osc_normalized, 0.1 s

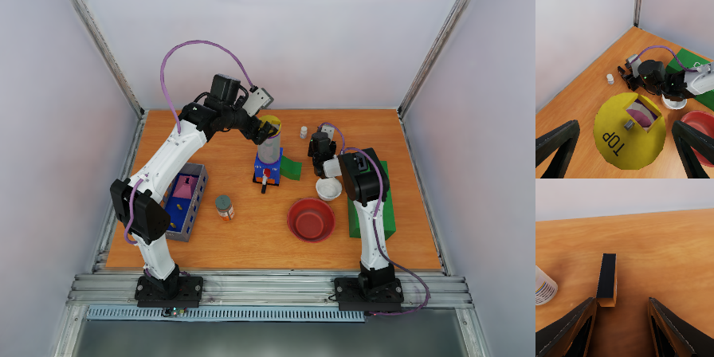R 573 -216 13, 86 -18 -48, -20 -98 1, 48. L 418 12 315, 46 -65 -61, -82 -58 0, 91. Camera -160 -12 966, 51 2 -86, 1 -100 -1

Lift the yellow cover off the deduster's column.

[-0.116, -0.010, 0.089, -0.114, 0.128, 0.088, 0.18, -0.001, 0.003, 0.002, 0.000, 0.000, 0.000, -1.00]
